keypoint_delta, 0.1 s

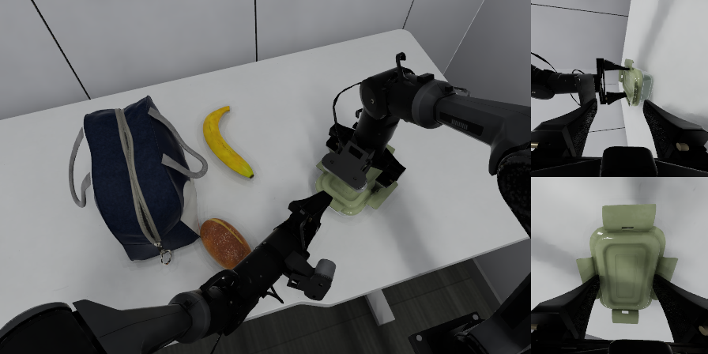R 174 607 370, 1 100 0, -73 1 68, 84. L 88 572 268, 67 16 73, -11 99 -11, 77. Camera 671, 0 86 51, 100 0 0

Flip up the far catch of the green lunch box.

R501512493500496494506502488 L498496499501492502499500499
